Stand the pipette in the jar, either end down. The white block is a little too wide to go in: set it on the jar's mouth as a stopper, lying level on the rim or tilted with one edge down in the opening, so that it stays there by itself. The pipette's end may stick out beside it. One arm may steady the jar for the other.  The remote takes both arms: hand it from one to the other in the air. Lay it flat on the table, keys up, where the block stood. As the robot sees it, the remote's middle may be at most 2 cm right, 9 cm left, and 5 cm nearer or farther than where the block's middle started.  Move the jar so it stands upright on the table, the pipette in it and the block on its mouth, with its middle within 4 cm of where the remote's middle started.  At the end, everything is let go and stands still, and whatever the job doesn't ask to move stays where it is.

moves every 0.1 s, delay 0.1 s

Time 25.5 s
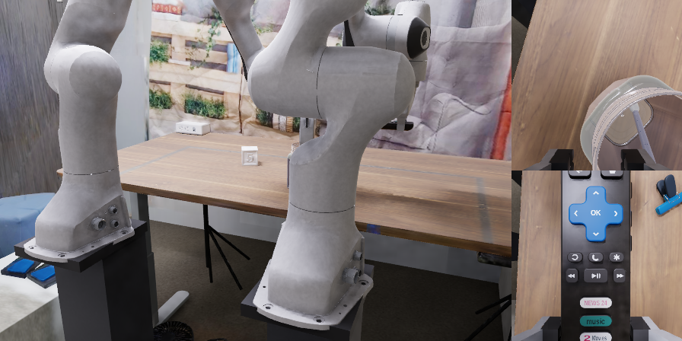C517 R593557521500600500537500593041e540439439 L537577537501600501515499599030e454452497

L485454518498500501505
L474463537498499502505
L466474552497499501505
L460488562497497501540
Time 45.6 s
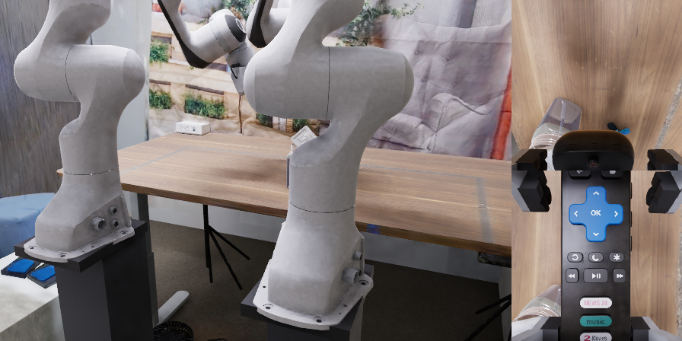C517 R527551575500600499537500593041e531450466 L509550583546587480538501592064e429446507

L499499499500500500460
L499500499500500500460
L499500500500500500460
L499500500500500500460
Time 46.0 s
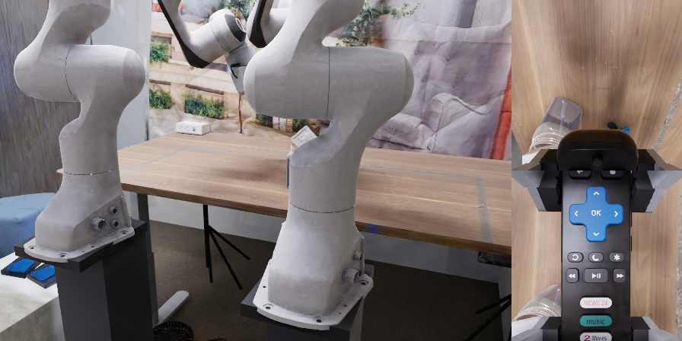C517 R527551575500600500537500593041e531450466 L509550583546587480538501592041e429446507

L499500500500500500460
R499501499500500501529
R499501499500500501529
R499501499500500501528
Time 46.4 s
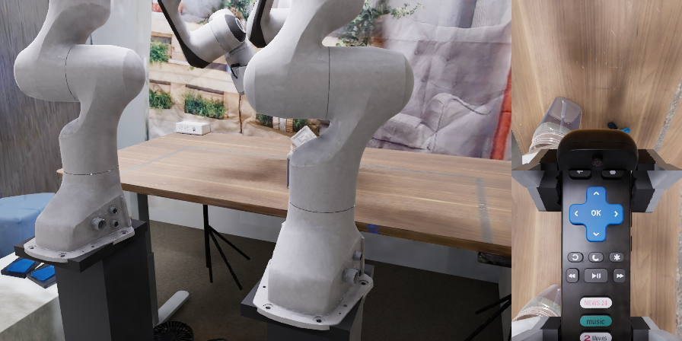C517 R527551575500600500537500593050e531450466 L509550583546587480538501592041e429446507

R499500500500500501508
hold
hold
hold
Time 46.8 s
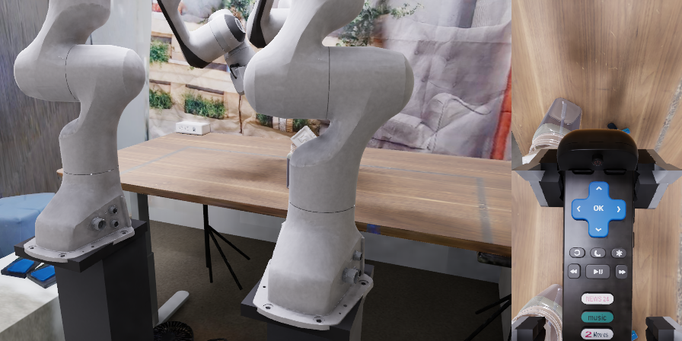C517 R527551575500600500537500593068e531450466 L508550583546587480538501592041e429446507

hold
hold
R503495499 L495501508
R507490497 L490503516
R518482492 L477509533
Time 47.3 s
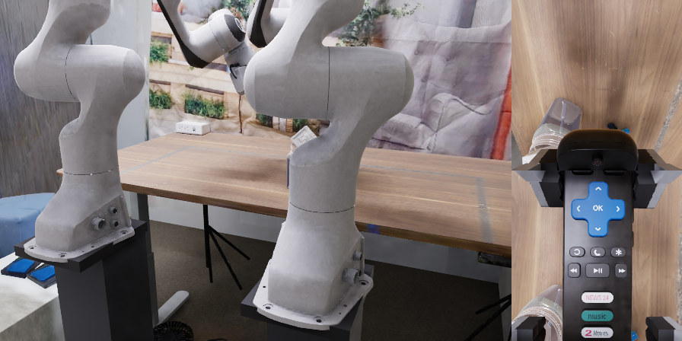C517 R527550575500600500537500593068e531450465 L508550583546587481538501593041e428446507

R527475487 L468514549
R541472479 L463528559
R552471473 L462542563498502500490
R552475472 L467559558497503500490
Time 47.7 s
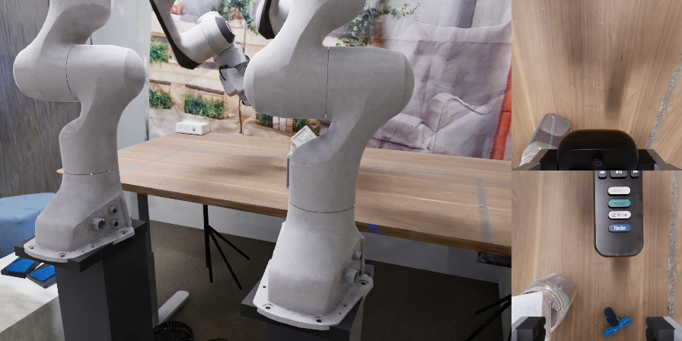C517 R536544573499600501537499593068e533448461 L498553594547587484536498593041e427449512

R547480473 L473570553497504500490
R533487478 L480578547497504500490
R521492483 L484582544498503500490
R509497489 L488583540
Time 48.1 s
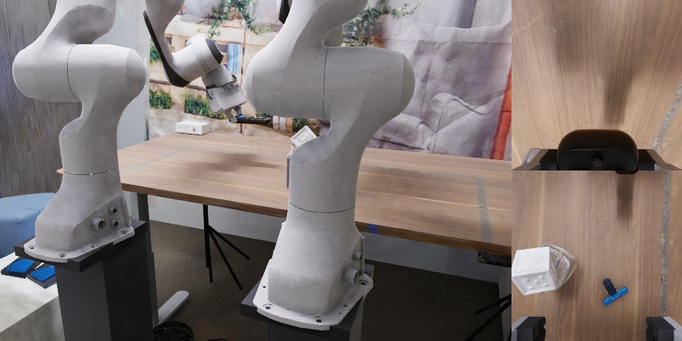C517 R551538567500600502537498593068e535444455 L488570607546587482537500593041e425459526

R503499493 L490583536
R500500495 L494573529
R500500496 L497564523
R500500496 L500548518
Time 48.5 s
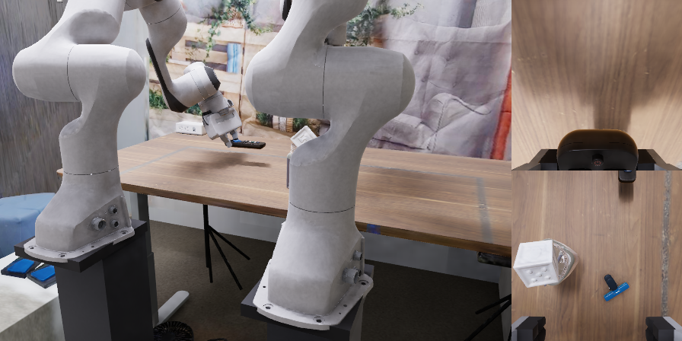C517 R552537565500600502537499593068e535444454 L484591613546586480537501593041e425472538

R500500496 L501536515
R500500497 L501526513
L501521511
L501516510
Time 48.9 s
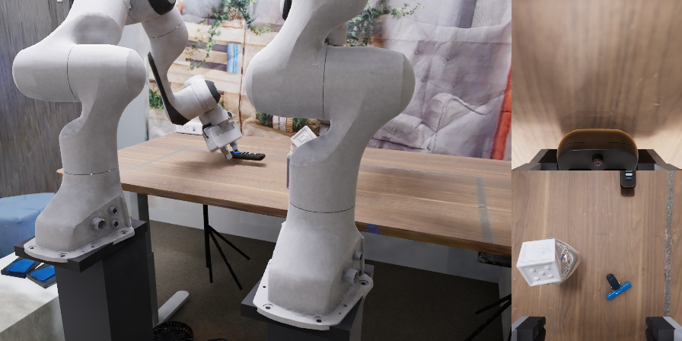C517 R553537564499600500537500593068e535444453 L484600615547586480537501593041e425479542

L501514509
L501512508
L500511507
L500511507
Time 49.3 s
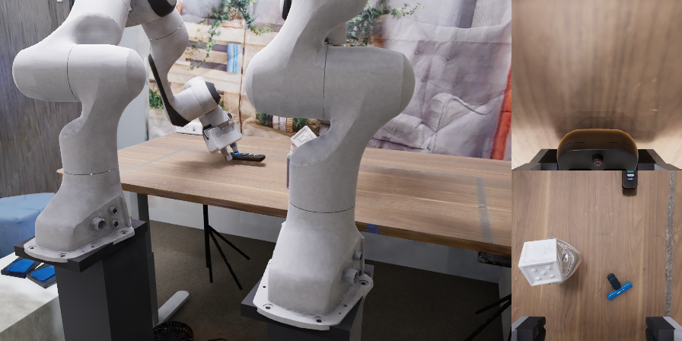C517 R552537564499600500537500593068e535444453 L484601615547586480537501593041e425480543

L500511507
L501510506
L501508505
L501504503
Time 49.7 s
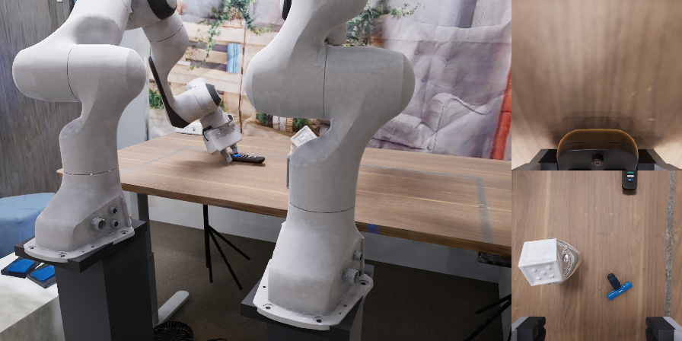C517 R552537564499600500537500593068e535444453 L484603617546587480539500592041e425482544

L501501501
hold
L501501498
L501501498
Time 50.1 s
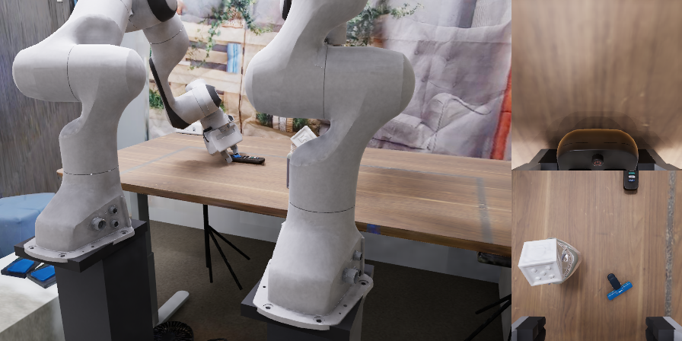C517 R552537564499600500537500593068e535444453 L484604618546587481539500592041e426483544

L500501498
L500501498
L500501498500500500529
L500501498500500500529
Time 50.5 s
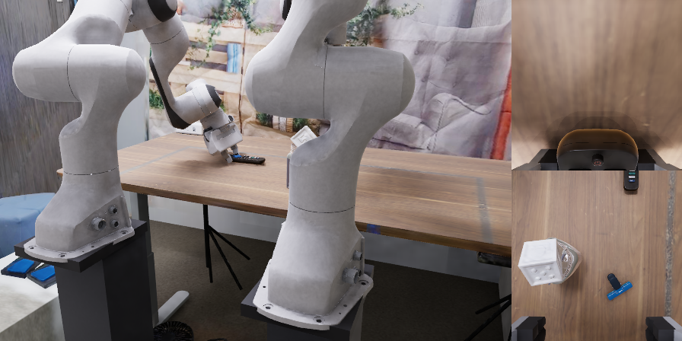C517 R552537564499600500537500593068e535444453 L484604618546587481538500592041e426483544

L500501498500500500528
L499499499500500500511
L500500500500500500505
L500500500500500500505
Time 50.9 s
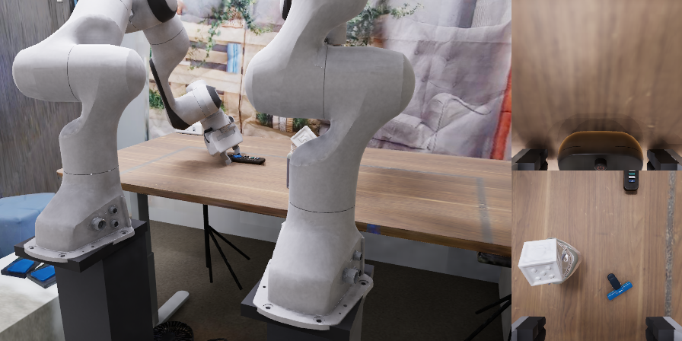C517 R552537564499600500537500593068e535444453 L484605617546587480538501592064e425483545

L500499500500500500505
L499498499500500500505
L499498499500500500505
L498497498500500500505
L498496497500500500505
L498495497500500500505
L498495497500500500505
L495490498
L492485499
L487475501
L482465503
L474449506
L468437505
L466434503
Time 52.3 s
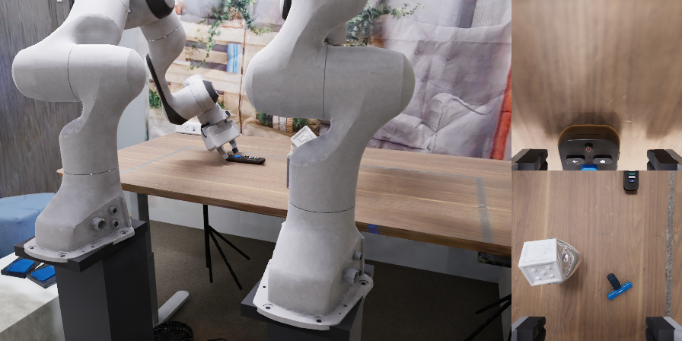C517 R552537564499600500537500593068e535444453 L481598621547587482537499593064e423480543

L467437500
L474451495
L480463491498501501500
L487477489497501501500
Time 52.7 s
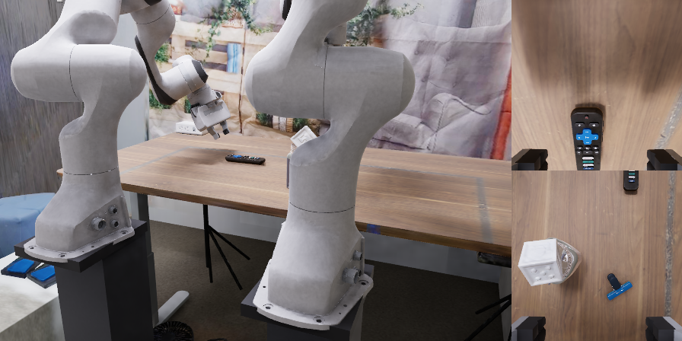C517 R552537564499600500537500593068e535444453 L473583625547587483537498593064e420473539

L492485487497502501500
L493489488497502501500
L494489489
L494489490
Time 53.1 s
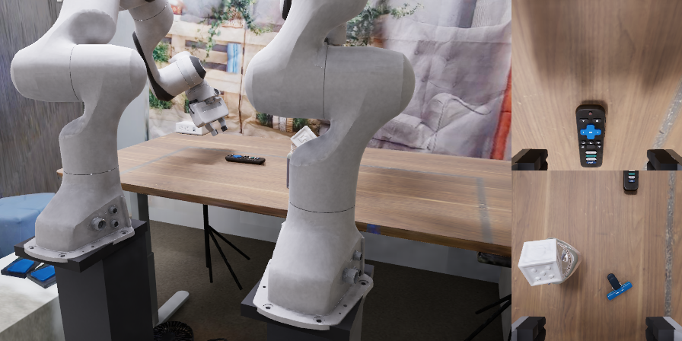C517 R552537564499600500537500593068e535444453 L472581624547586482537499593064e419471538

L494488490
L494489492
L495491494
L497495496
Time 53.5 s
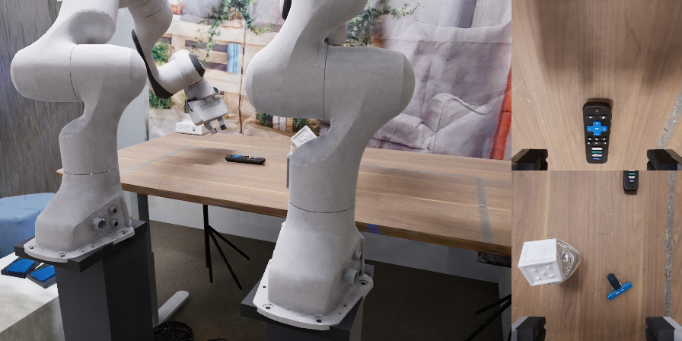C517 R552537564499600500537500593068e535444453 L471579623546586480538501592064e419470537

L499499498
hold
L501503501
L501502502
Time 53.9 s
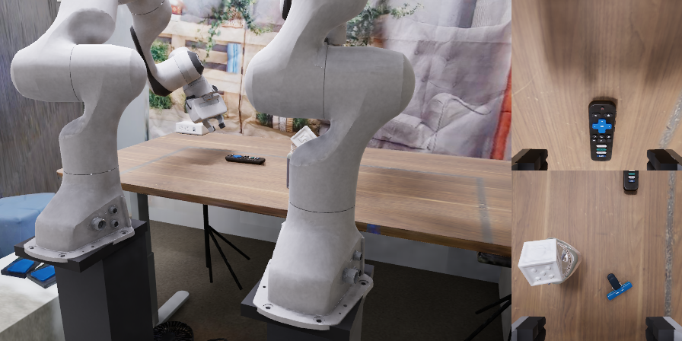C517 R552537564499600500537500593068e535444453 L470578621546587480539501592064e419468536

L501501502
L502501502
L502501502
L502501502
L502501502
L502501502
L502501502
L502501502
L501501503
L501501503
L501501503
L501501503
L501502502
L501502502
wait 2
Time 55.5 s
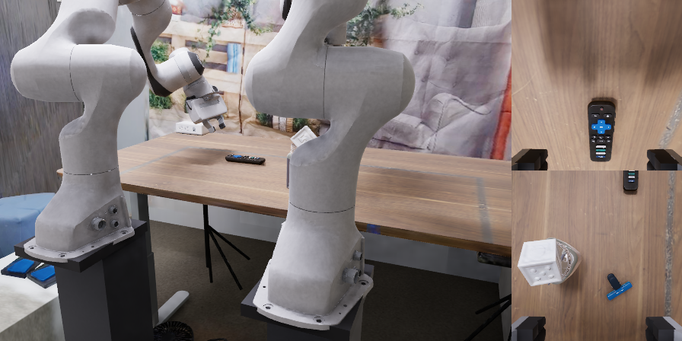C517 R552537564499600500537500593068e535444454 L470578622546587480539501592064e419469536

hold
hold
hold
hold
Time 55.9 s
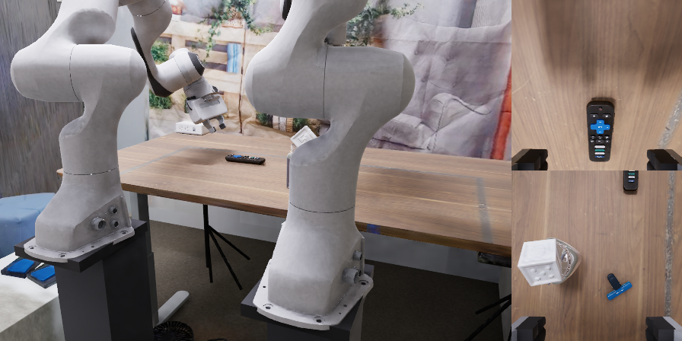C517 R552537564499600500537500593068e535444454 L471579622546586480538501592064e419469537

hold
hold
hold
hold
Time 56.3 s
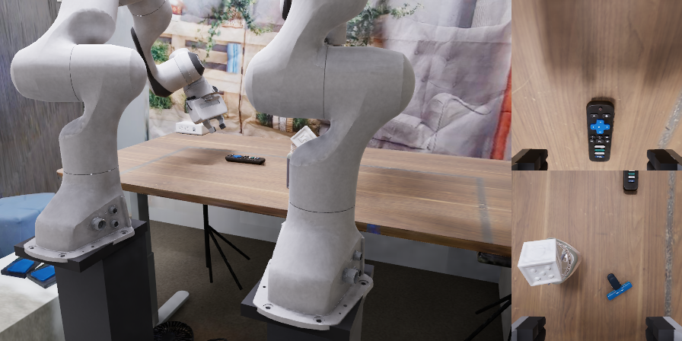C517 R552537564499600500537500593068e535444454 L471579622546586480538501592064e419469537

hold
hold
hold
hold
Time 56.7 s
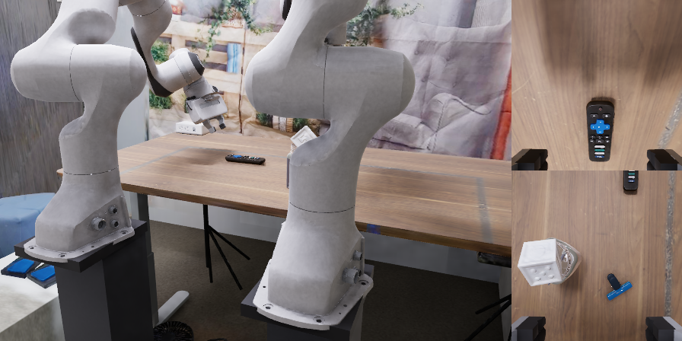C517 R552537564499600500537500593068e535444454 L471579622546586480538501592064e419469537

hold
hold
hold
hold
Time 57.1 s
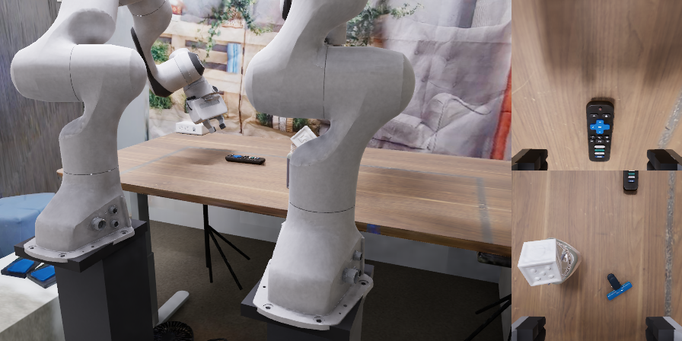C517 R552537564499600500537500593068e535444454 L471579622546586480539501592064e419469537

done
